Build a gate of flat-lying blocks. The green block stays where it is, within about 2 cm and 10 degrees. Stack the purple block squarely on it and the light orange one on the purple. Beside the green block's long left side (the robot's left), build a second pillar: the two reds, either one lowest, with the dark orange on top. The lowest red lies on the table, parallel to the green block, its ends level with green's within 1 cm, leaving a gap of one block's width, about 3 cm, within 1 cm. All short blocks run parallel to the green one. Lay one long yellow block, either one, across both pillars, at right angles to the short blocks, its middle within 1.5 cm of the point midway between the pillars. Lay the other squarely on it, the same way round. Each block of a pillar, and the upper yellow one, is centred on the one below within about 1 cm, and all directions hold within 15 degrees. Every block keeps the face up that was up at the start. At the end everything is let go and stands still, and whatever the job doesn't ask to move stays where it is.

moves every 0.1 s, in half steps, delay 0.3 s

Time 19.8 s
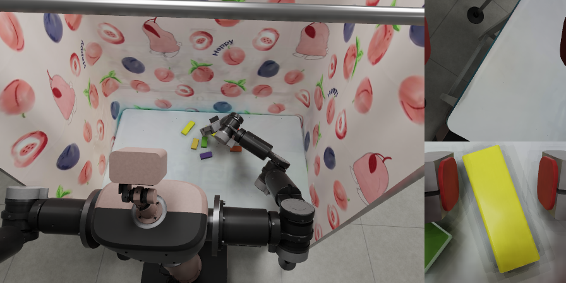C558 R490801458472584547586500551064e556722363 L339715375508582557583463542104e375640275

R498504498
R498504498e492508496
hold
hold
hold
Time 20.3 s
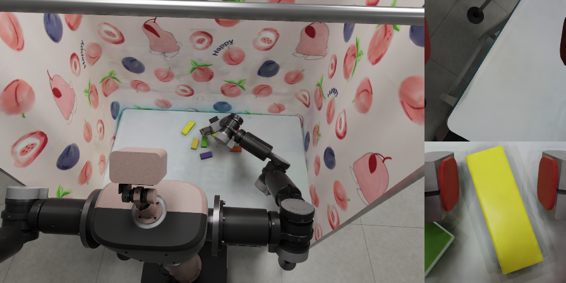C558 R490801458472583547586500551064e556723362 L339715375508582557583463542104e375640275

hold
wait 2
R500500500500500500466
R500498500500500500466
hold
hold
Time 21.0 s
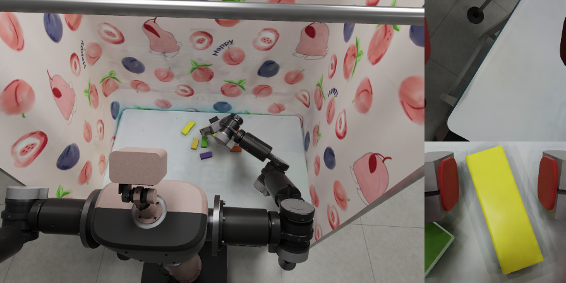C558 R490801458472583547586500551049e555724362 L339715375508582557583463542104e375640275

R500500500500500500506
R500500500500500500505
hold
hold
hold
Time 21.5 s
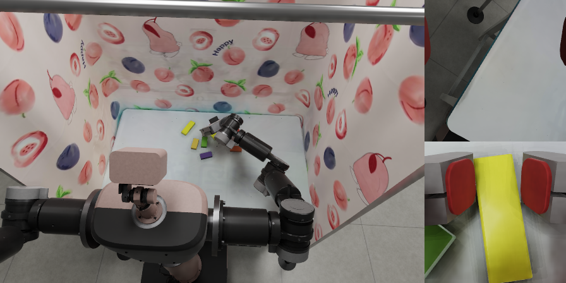C558 R490801458472583547586500551028e555724362 L339715375508582557583463542104e375640275

hold
R500472502
R500444502
R521444487500514500500
R541452472500530500500
R546458465502532500500
R544458464502530500500e485536483
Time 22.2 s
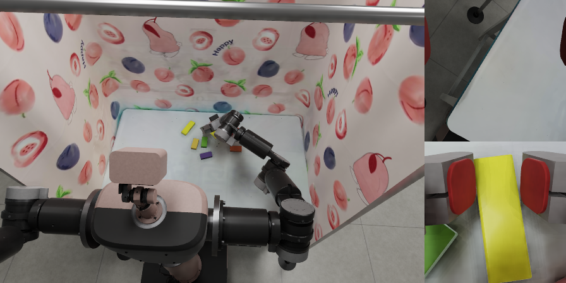C558 R491795457473584547587500549029e555722363 L339715375508582557583463542104e375640275

R544456464500532500500e467532486
R538460462498532502500
R542456464500532500500
R542456466502532500500
R519476481500516500500e474508493
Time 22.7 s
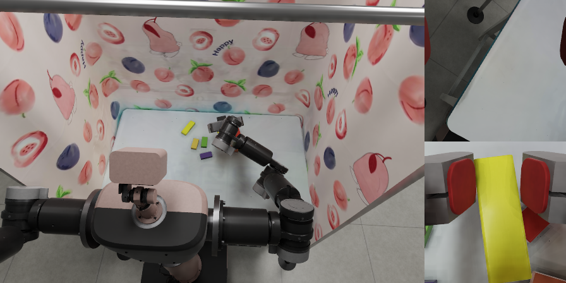C558 R504783447490584553598499520029e554728360 L339715375508582557583463542104e375640275

R500494496e482508495
R494500498
hold
hold
hold
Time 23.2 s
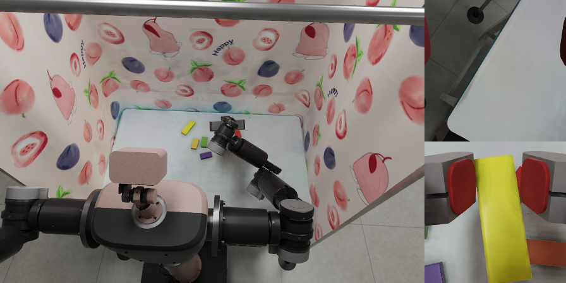C558 R510775442499584555600500503029e549728360 L339715375508582557583463542104e375640275

R508506498500504502500e500506496
R523520489498516502500e498514492
R545538478494532500500e491520488
R562550469494542500500e487526483
R574556456494550500500e487536475
R581560444496556500500e483538473
R581554436498558500500e484538469
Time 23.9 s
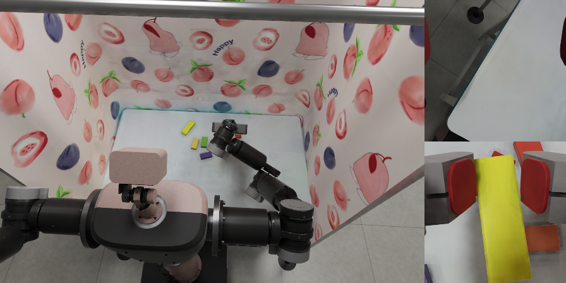C558 R518781439507585552599501484029e548731357 L339715375508582557583463542104e375640275

R578548432500556498500e482534469
R569538434504552496500e482530471
R555530439504544496500e485524475
R539518452502532496500e487516481
R522510471502518498500e491508490
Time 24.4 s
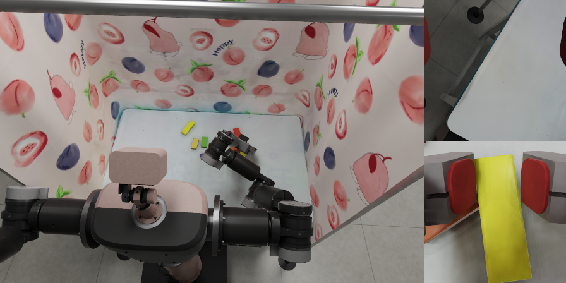C558 R540795422533585540576500436029e544741350 L339715375508582557583463542104e375640275

R507504490502508500500e498504496
hold
hold
hold
hold
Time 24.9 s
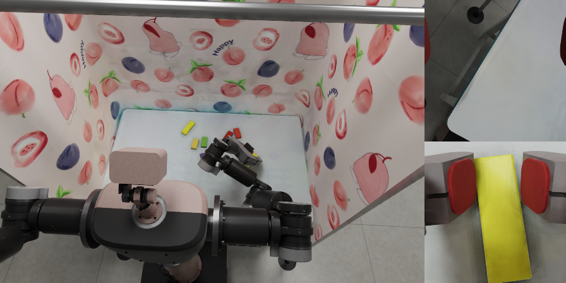C558 R548799413543584533561500421029e541744346 L339715375508582557583463542104e375640275

R500502500
R500504500
R500506500
R500506500
R500504500
R500504500e489506491
R500506500e487508489
R498508498
R500506498
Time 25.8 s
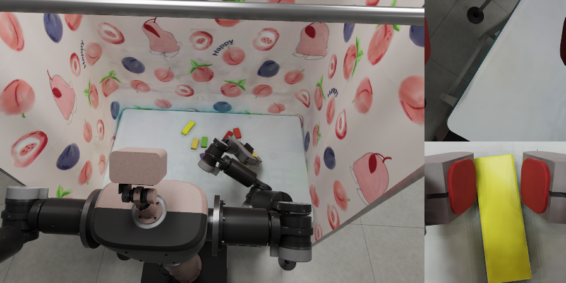C558 R548799414543584534561500421029e541745346 L339715375508582557583463542104e375640275

R500504500
R500506500
R500506500
hold
hold
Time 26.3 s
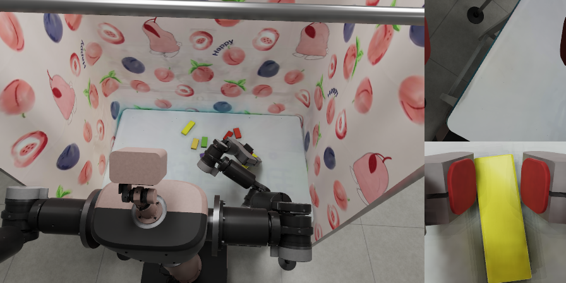C558 R547801414543584534561500421029e540746344 L339715375508582557583463542104e375640275

hold
hold
R498496500500500500540
R496494500500500500540
R496494500500498500523
R498492502500498500511
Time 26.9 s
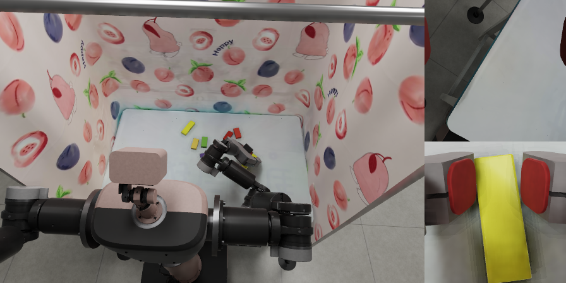C558 R547801414543584534561500421041e540746344 L339715375508582557583463542104e375640275

R502476500
R500458500
R464448510499508512500
R431444520497514524500
R419440524497514528500
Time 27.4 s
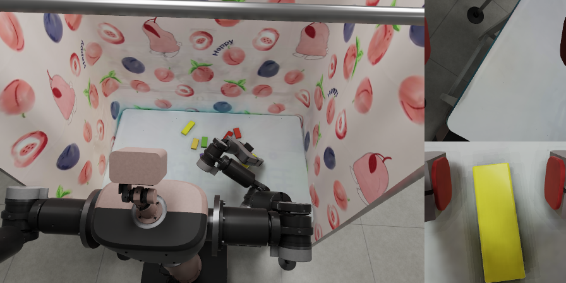C558 R548797413544583534562499421075e539743346 L339715375508582557583463542104e375640275

R419440522497514528500
R419440522497512528500
R419438522498512530500e494416538
R421438522497514528500e506416536
R425436526497514526500
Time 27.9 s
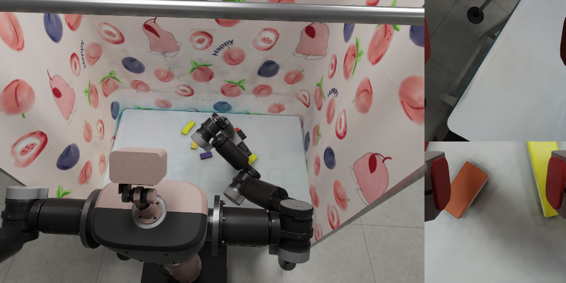C558 R530782418528592527550510414076e529727355 L339715375508582557583463542104e375640275

R461462514499508514500
R492490502
hold
hold
hold
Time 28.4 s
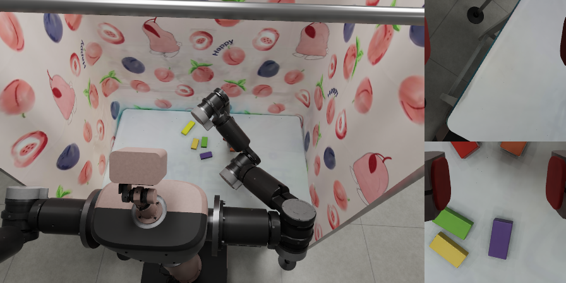C558 R513770423510597524538518409076e527709361 L339715375508582557583463542104e375640275

hold
R492506502500502504500e502504500
R474526507499506512500e510510501
R451548515497512522500e518516503
R431564518494520532500e524522503
R417572516490526541500e530526502
R409570515486530547500e534528502
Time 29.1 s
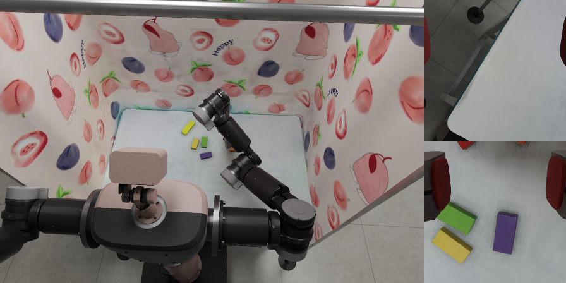C558 R508774424504597523534520408076e528711361 L339715375508582557583463542104e375640275

R407560517485536549500e536528500
R415548519482540547500e536528500
R429536520482540543500e534524498
R445522521484536537500e530522496
R465512520488528529500e522516497
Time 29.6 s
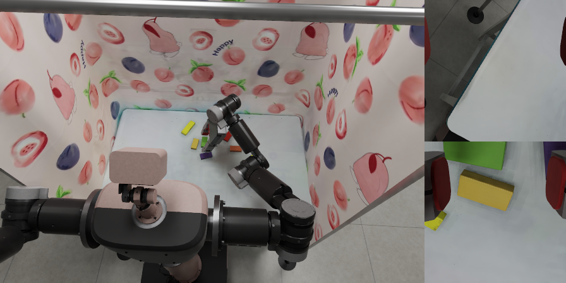C558 R483791429468593516498516401076e536717361 L339715375508582557583463542104e375640275

R481506515493518516500e514508499
R494504506496506506500e504500500
hold
hold
hold
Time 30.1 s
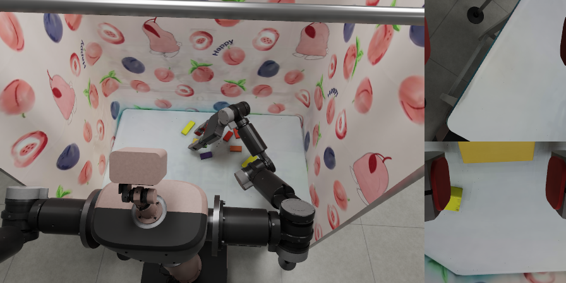C558 R472795434448584517470501405076e543722361 L339715375508582557583463542104e375640275

hold
R498504500500500500508
R494508500500500500508
R494510500
R496510502
R496508502
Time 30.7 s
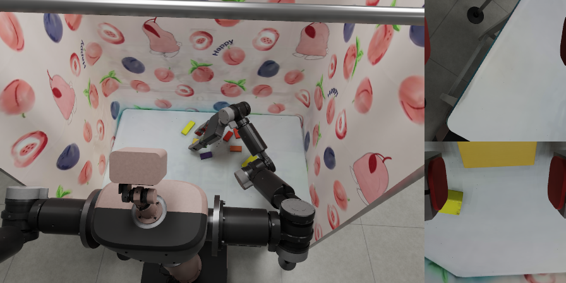C558 R472796434448584517470500405081e543722361 L339715375508582557583463542104e375640275

R496506500
R496506500e512492507
R496506500e514492507
R502508502
R498504502
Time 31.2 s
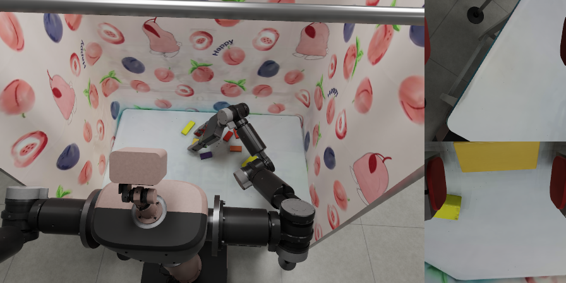C558 R470798434448584516470499405082e542722361 L339715375508582557583463542104e375640275

R498504500500498500500
R498504500
R498504502
R498502502
R498504500
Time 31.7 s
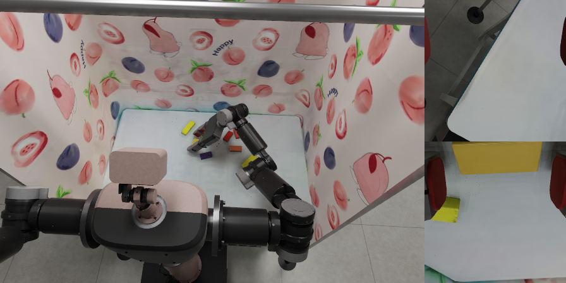C558 R470800435448584516470500405082e544721362 L339715375508582557583463542104e375640275

hold
R498502500e510496505
R498502500e510494505
R500504500
R498504502
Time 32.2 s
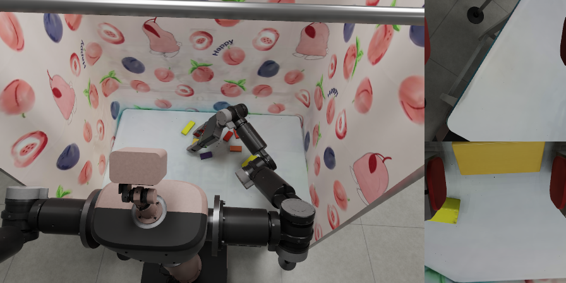C558 R469800435448584516470500404082e543720362 L339715375508582557583463542104e375640275

R498504500
hold
hold
hold
hold
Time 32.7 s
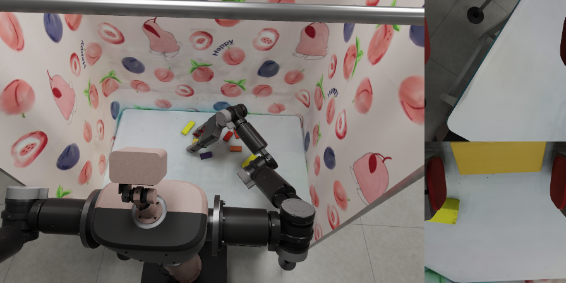C558 R469801435448584516470500405082e544719363 L339715375508582557583463542104e375640275

hold
R500500500500500500476
R500500502500500500476
R500500500500500500505
R500500500500500500505
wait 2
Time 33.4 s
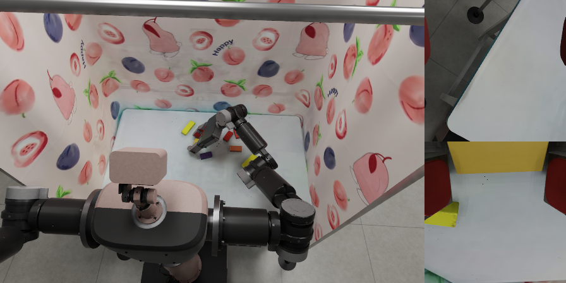C558 R469802435448584516470500405054e544719363 L339715375508582557583463542104e375640275

R500500500500500498507
hold
hold
hold
hold
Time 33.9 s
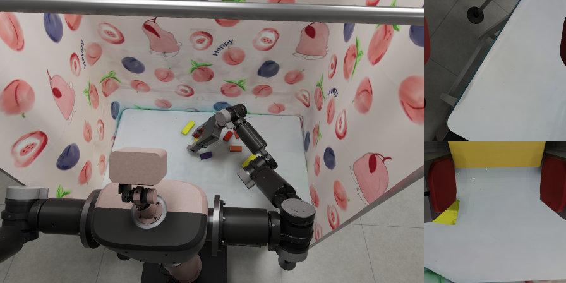C558 R469801435448584516470500405057e544719363 L339715375508582557583463542104e375640275

hold
R502496502
R502490504
R500448502
R500406500
R525410479502490502500
R556430453502480502500
R537464474502490500500
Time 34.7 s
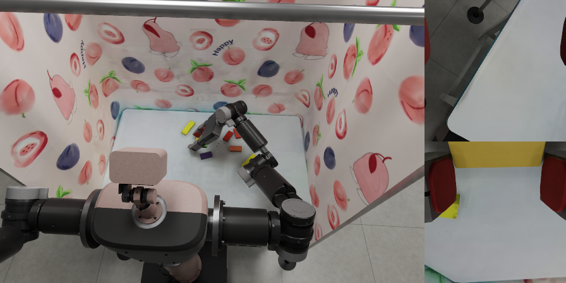C558 R470795435449585515470499405057e545717363 L339715375508582557583463542105e375640275

R510494497
hold
hold
hold
hold
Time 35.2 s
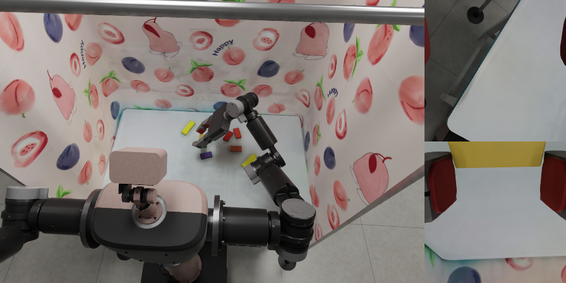C558 R476782429447584512478500403057e551717364 L339715375508582557583463542105e375640275

R511508487498494500500e508506498
R544530456498484500500e529532488
R580550422498472502500e555562473
R611566400498466502500e568570462
R620564391500466500500e570568454
R605550404502470498500e558552455
R569530438502480498500e536530470
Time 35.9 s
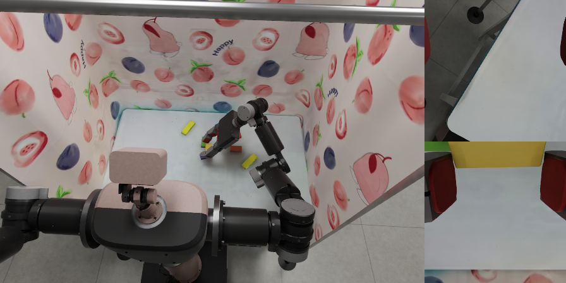C558 R488790416446584502495499400057e558724361 L339715375508582557583463542105e375640275

R529514476500492500500e513510489
R504502498
hold
hold
hold
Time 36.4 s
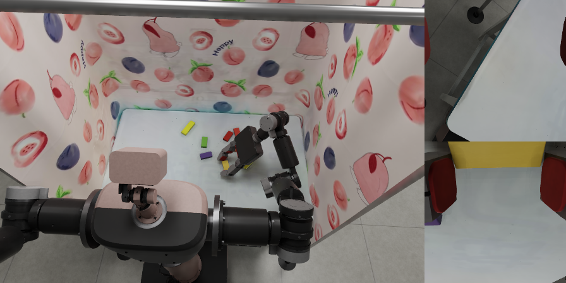C558 R507799399447584492515500401057e569734353 L339715375508582557583463542105e375640275

R500502500
R500504500
R500504500
R500504500
R500506500
R500506500
R500506500
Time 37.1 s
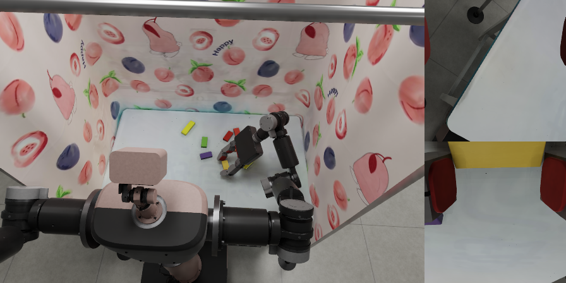C558 R507799399447584492515500401057e569734353 L339715375508582557583463542105e375640275

R500504500
hold
hold
hold
hold
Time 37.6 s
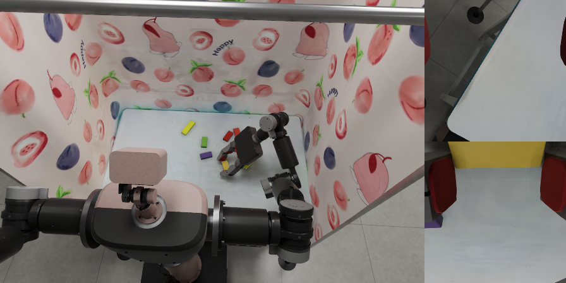C558 R507800399446584492515500401057e569735352 L339715375508582557583463542105e375640275

hold
R500498500500502500530
R500494502500500500530
R500492502500500500508
R500490502
R498450500
R500410500
R501432516507492490500
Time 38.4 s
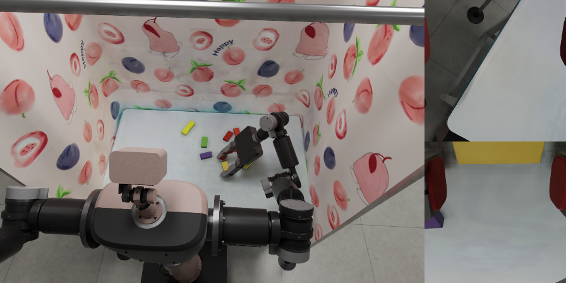C558 R507800399447584492514500401082e569733353 L339715375508582557583463542105e375640275

R503468528513484477500
R503476528513482475500
R503478528511482475500
R503478528511482477500
R503476528513482475500
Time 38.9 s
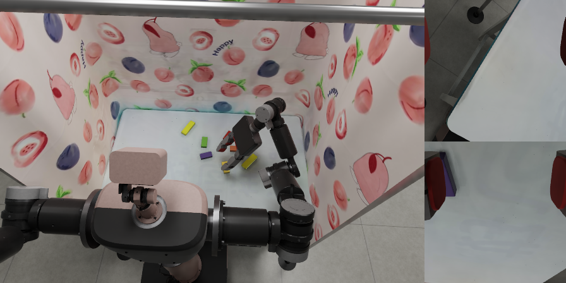C558 R507785403456589493522504402083e565723360 L339715375508582557583463542105e375640275

R503478528513482475500
R503478528513482477500
R503478528513484475500
R503478528513482475500
R503478528513482475500
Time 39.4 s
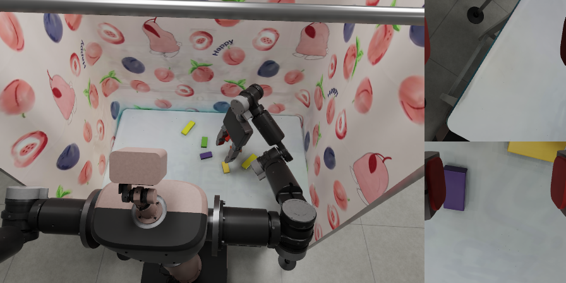C558 R509780410479598498540506408083e555708366 L339715375508582557583463542105e375640275

R503478528513484475500
R499486514505490488500
R498496502
hold
hold
